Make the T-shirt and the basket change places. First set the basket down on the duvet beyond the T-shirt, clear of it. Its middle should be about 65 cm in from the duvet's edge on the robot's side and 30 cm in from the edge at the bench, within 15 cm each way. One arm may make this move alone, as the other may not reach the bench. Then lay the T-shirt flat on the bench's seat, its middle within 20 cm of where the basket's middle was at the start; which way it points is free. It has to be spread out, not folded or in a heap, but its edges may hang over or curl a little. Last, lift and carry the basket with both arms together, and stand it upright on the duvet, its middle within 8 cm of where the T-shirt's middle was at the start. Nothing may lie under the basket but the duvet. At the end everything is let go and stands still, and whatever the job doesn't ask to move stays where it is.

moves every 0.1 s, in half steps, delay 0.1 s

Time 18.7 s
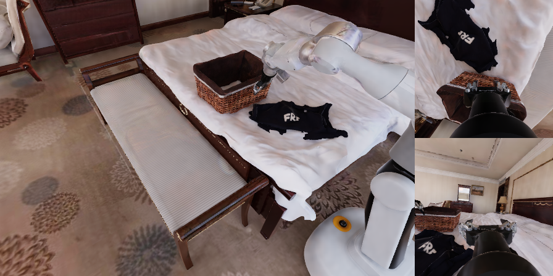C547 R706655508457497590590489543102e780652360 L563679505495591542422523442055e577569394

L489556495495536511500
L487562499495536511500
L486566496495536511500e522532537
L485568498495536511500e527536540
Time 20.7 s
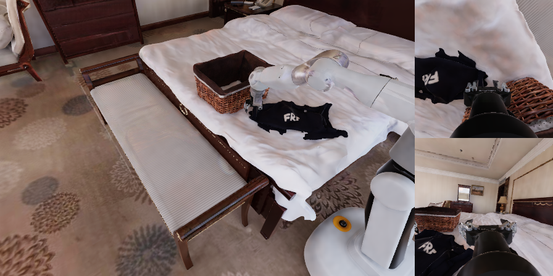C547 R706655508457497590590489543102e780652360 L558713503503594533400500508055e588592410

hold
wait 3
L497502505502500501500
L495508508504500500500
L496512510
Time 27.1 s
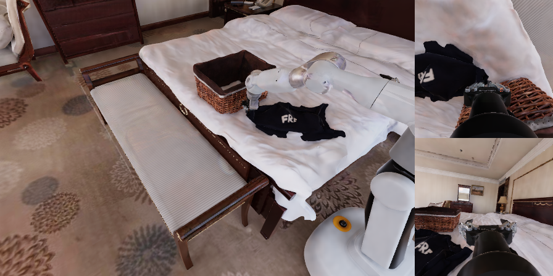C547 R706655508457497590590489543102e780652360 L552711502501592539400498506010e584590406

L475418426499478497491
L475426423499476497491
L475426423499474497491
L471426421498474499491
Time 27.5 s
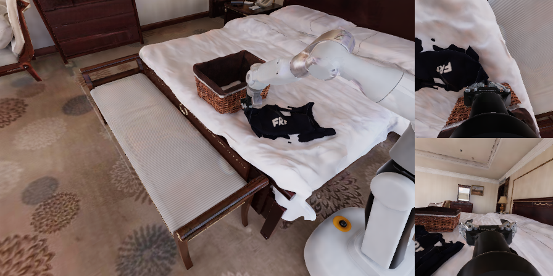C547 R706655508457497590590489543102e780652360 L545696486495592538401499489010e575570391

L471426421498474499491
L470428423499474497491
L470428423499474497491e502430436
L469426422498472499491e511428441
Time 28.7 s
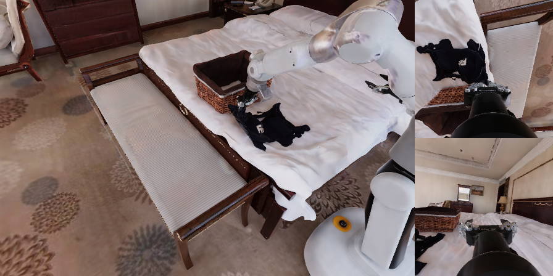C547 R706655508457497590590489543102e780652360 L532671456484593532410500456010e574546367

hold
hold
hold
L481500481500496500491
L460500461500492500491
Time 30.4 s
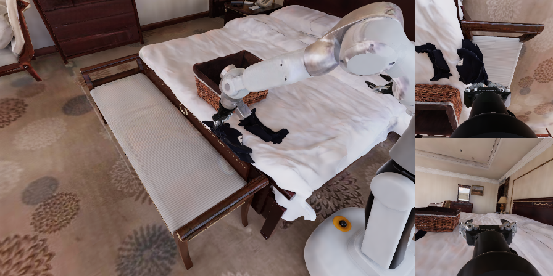C547 R706655508457497590590489543102e780652360 L502672426478594527422500438010e571547356

L442498445498484499491e497504508
L433498444496476502491
L437498449497474501491
L440498453500468500491
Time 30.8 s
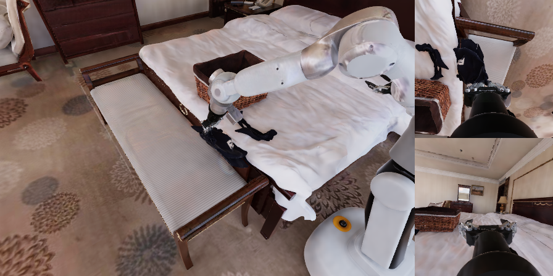C547 R706655508457497590590489543102e780652360 L491671416476594524430500428010e571548356

L439496458499462502491e497512524
L445494468499460502491e499512535
L445492471497462501491
L451492484500462500491
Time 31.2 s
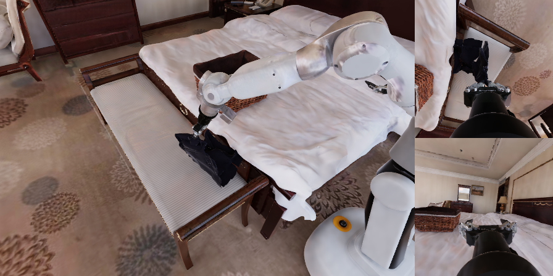C547 R706655508457497590590489543102e780652360 L480669409470594517453501412010e570551359

L455490496504462500491
L464488516510464499491
L466488521513464498491
L470488533515464498491
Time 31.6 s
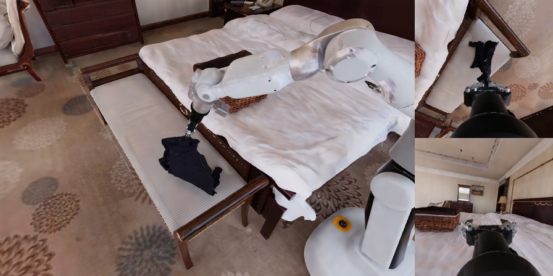C547 R706655508457497590590489543102e780652360 L472667408467594513479506402010e569555363

L470486540519466500491
L473486547521468501491
L475488548522468502491
L478492555527472502491
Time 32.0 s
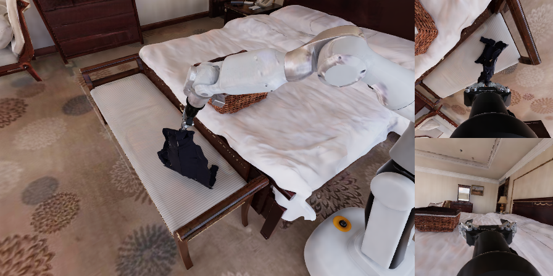C547 R706655508457497590590489543102e780652360 L467664417464592517505520402010e567559365

L479492560528474504491e490520489
L478496562532476506491e490520486
L482496571535480508491
L486502569534484509491
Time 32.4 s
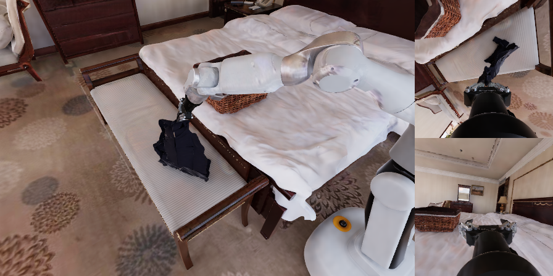C547 R706655508457497590590489543102e780652360 L461662429455585529521542412010e566562364

L488504568534484507491
L488504568534484507491
L485504570534484509491
L486506571531486510491
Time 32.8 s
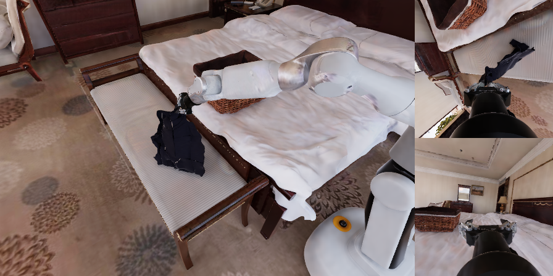C547 R706655508457497590590489543102e780652360 L457661444445572543527564428010e565566364

L487508570531488510491
L485506573530492512491
L482506571528492512491
L482506571527494514491
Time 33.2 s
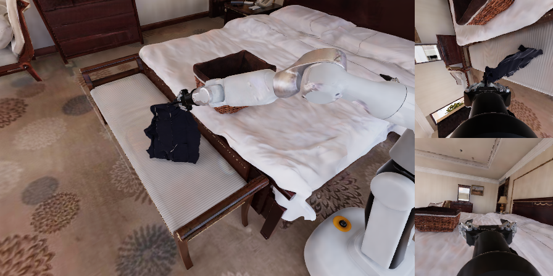C547 R706655508457497590590489543102e780652360 L453660458436556553526581447010e564575369

L483506572528494515491
L485508554521494511491
L484508556521496511491
L477500563527494514491
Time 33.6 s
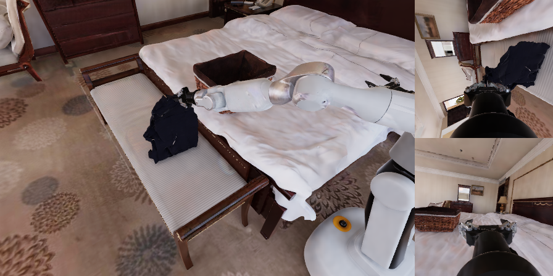C547 R706655508457497590590489543102e780652360 L450661472429539559520591463010e566588378

L484506556522494514491
L491508534514496508491
L491500515508498505491
L507498478492498497491
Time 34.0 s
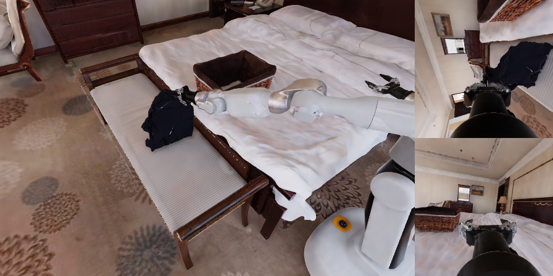C547 R706655508457497590590489543102e780652360 L448662482425527561515596476010e570602385

L525502448479500489491
L528492447481500486491
L533496450481500486491
L543504446475502484491
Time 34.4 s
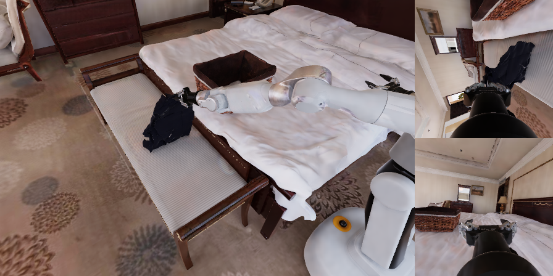C547 R706655508457497590590489543102e780652360 L452663472426539556521591465009e566588379

L534500448478502486491
L531504451481500488491
L533518447481500488491
L536524442480500487491
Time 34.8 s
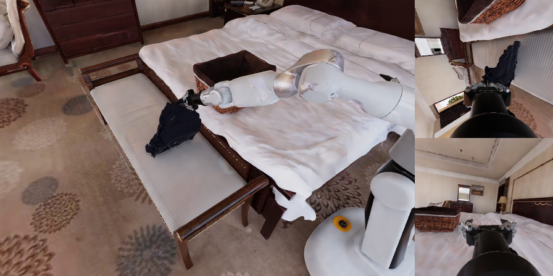C547 R706655508457497590590489543102e780652360 L459665462431554548530582450009e565575372

L532530445481500488491
L532536449483500489491
L530544448485500491491
L530542448485500491491e496492476
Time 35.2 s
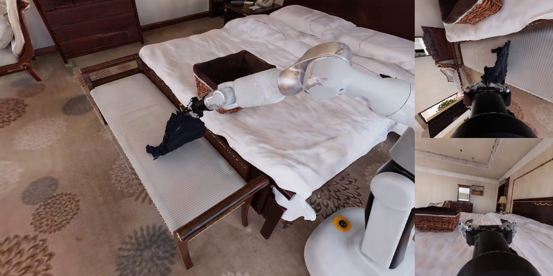C547 R706655508457497590590489543102e780652360 L466672451436566540536572440009e565569367

L531542446485500491491
L532540449485500491491
L532542449485500491491
L530542448485500491491
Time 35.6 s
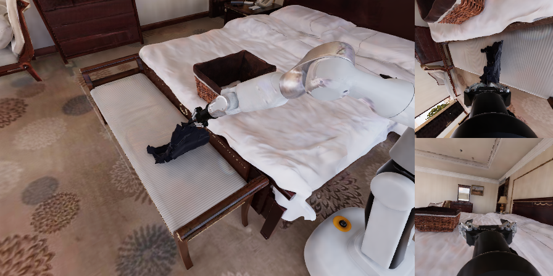C547 R706655508457497590590489543102e780652360 L472681440441574532540562433009e564568364

L531544446485500491491
L531544446485500491491
L531544446485500491491
L531542446486500492491
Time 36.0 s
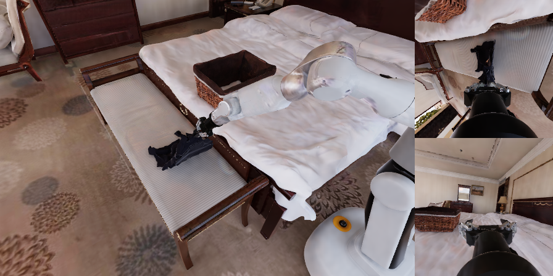C547 R706655508457497590590489543102e780652360 L478690429446581524544551427009e564567363

L533542447486500492491
L532544445485500491491
L531544446485500491491
L532546445485500491491
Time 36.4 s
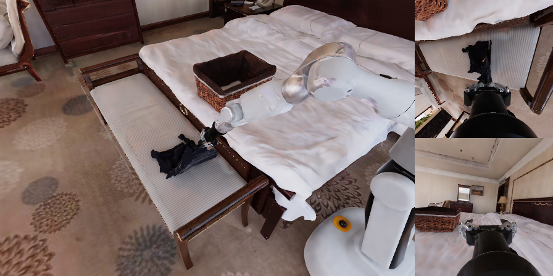C547 R706655508457497590590489543102e780652360 L484698419451586516547541422009e564567362

L536552442485502491491
L536552442485502491491e494516491
L536552442485500491491e494518491
L537550445485498491491
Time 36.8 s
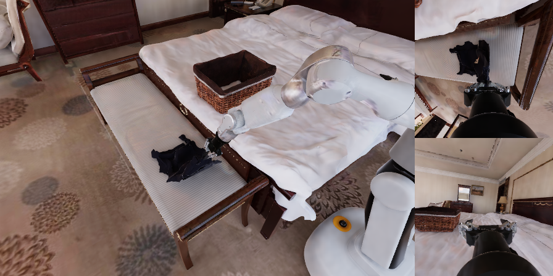C547 R706655508457497590590489543102e780652360 L490706408456590507549530418009e564569362

L535548447485500491491
L535548444485502491491
L536550442485502491491
L538550443485500491491
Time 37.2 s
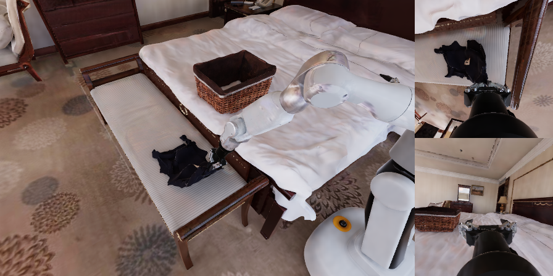C547 R706655508457497590590489543102e780652360 L496715398461592498551519416009e563572362

L535556447485500491491
L531560451485500491491
L527560453486500492491
L517566473492500495491
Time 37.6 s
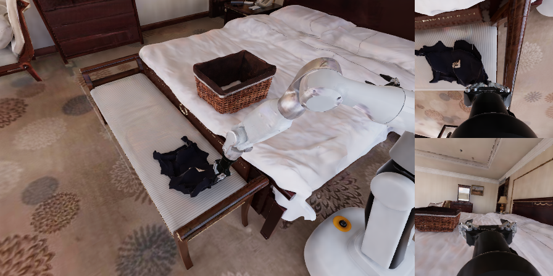C547 R706655508457497590590489543102e780652360 L502725388467594488552508415009e563578365

L510576487494500494491
L506580494495502497491
L501578494
L502572497497500498491
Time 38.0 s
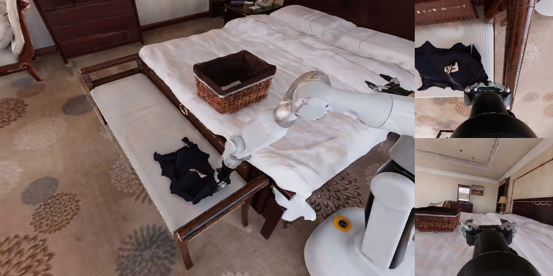C547 R706655508457497590590489543102e780652360 L504739385469594485552503414009e563589370

L502560501
L501548503
L503532499
L501526498498500499491
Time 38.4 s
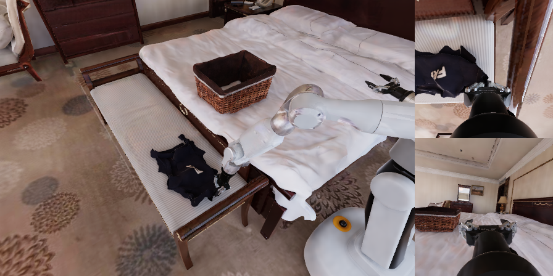C547 R706655508457497590590489543102e780652360 L504749385470594483552502414009e565600373

L499526502
L502524501
L503522499
L503520499499500497491
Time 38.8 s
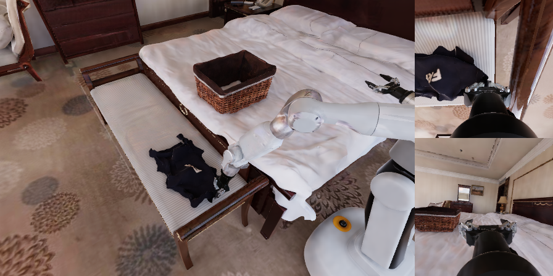C547 R706655508457497590590489543102e780652360 L504754385470594483552501414009e566605374

L502518501
L502518501
L503516499e509518515
L504510498e508510514
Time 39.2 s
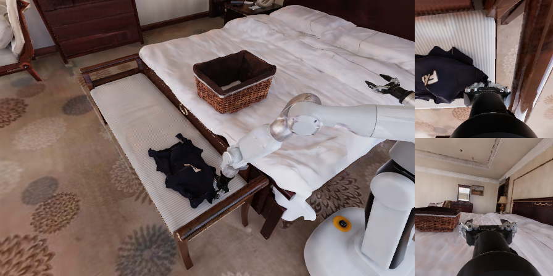C547 R706655508457497590590489543102e780652360 L504757386471594483552501415009e567608375

L498504496
hold
hold
L504502498
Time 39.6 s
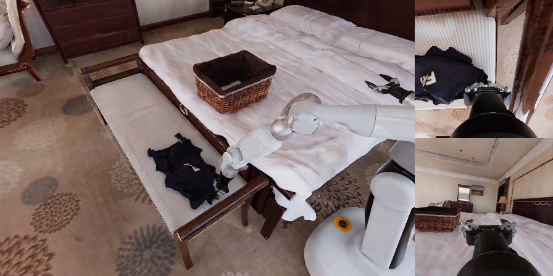C547 R706655508457497590590489543102e780652360 L504757386471594483552500414009e567609377

L504502498
L504502498
hold
hold
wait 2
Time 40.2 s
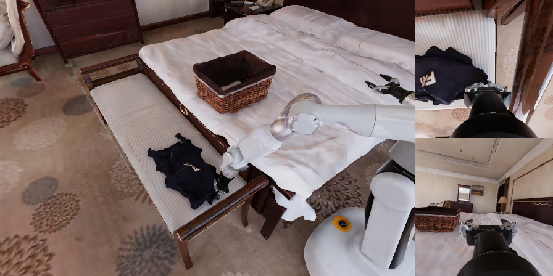C547 R706655508457497590590489543102e780652360 L504757386471594483552500414009e567609377

hold
L498500499498500499526
L498500499498500499526
L497500501500500500522
L500502500500500500507
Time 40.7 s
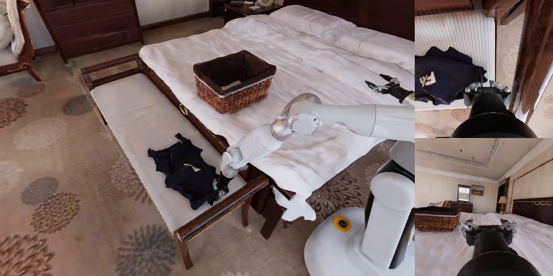C547 R706655508457497590590489543102e780652360 L504757386471594482552500414031e568609377

hold
hold
hold
hold
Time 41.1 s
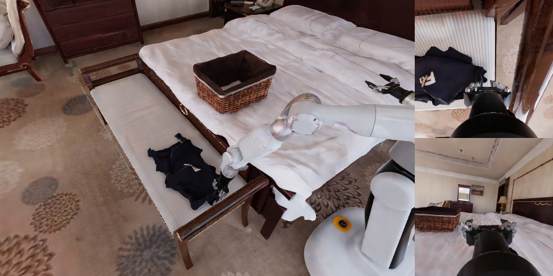C547 R706655508457497590590489543102e780653361 L504757385471594482552499414034e567608377

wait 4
R487500506498500499500 L506474506
R477500511497500498500 L510446514
R465496514496498500500e529508551 L508426521
R463494515496498500500e539506559 L508424521
R458496511495496497500 L512424519
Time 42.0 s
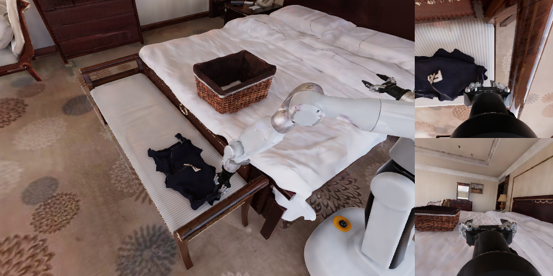C547 R702656511458501591590490542102e782654365 L506748388471594482552499414034e566599377

R469494509 L508444514
R472492511497498501495 L506446520504498500500
R468496513496498500495e507512542 L509438520506496501500
R464494516496498500500e507514549 L506426528506496501500
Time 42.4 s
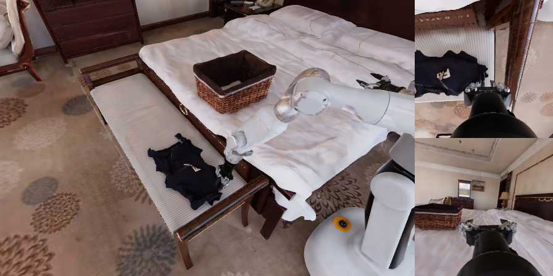C547 R696657513457505590589490544100e783657373 L508736391471594483553501415034e565587376

R471494508 L506446520
R472494511498498499500 L505450526509492501500
R468498513497498498500 L508446533514486500500
R463496517497498498500 L507436546517484499500
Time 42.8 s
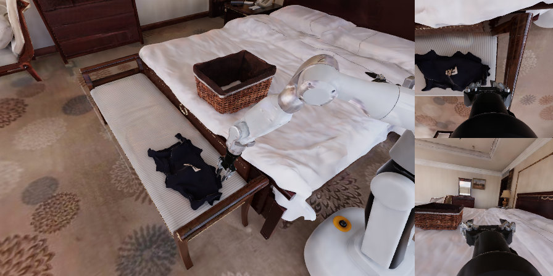C547 R691657515456508589589490545097e783660380 L509726396472595486556505418034e565577373

R474498512 L506452539513488498500
R467496515496500500500 L505456541515486498500
R458502519492500497500e477524552 L508454547520480498500
R458494519494498499500e481520554 L504454547519482500500
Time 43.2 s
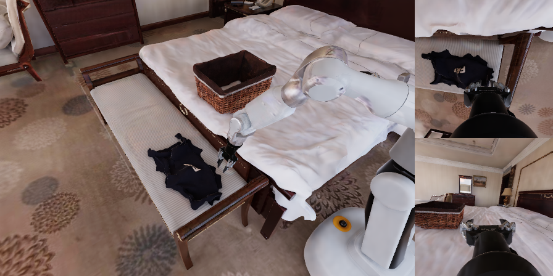C547 R685657518456512589589490546097e778664386 L511716404474596493565512425034e564571368

R454496521494498499494 L505454553520482498500
R449498525492498497494 L507452554523478498500
R442496525492498497494 L504446561526478500500e496484453
R444494526494498499500 L507446561526478500500e495488455
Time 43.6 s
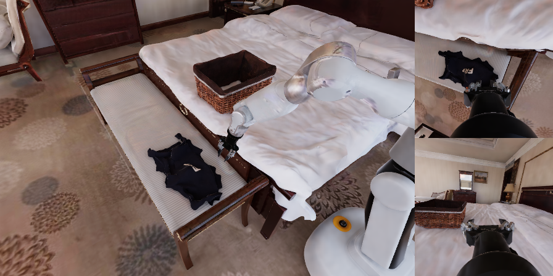C547 R676657522455519587588491547092e772669397 L512708414475597504576522438034e564567361

R442494525493498500500e465514572 L510446560525476497500
R442496525491498499500e468508579 L509444562525478497500
R441494527493498496495 L506444563524478499500
R441496527493498496495 L506446558524478499500
